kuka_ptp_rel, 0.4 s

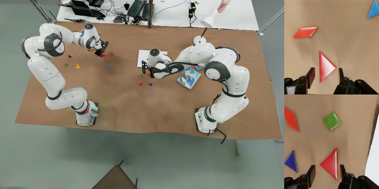R joints 35 33 19 -113 -17 142 -30, 360 -38 37, -1 0 -100, 99 10 -1, 51. L joints 19 29 -25 -122 23 147 88, 570 478 37, 0 0 -100, -94 34 0, 51. Camera -209 18 1172, 31 2 -95, 6 -100 0

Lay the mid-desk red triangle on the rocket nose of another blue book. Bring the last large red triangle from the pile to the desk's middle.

R: PTP_REL {A1 1.07, A2 2.14, A3 -1.16, A4 0.28, A5 -1.80, A6 1.87, A7 0.93}
R: GRIP(51.0)
L: PTP_REL {A1 -0.75, A2 2.29, A3 1.14, A4 0.27, A5 1.83, A6 1.85, A7 -1.28}
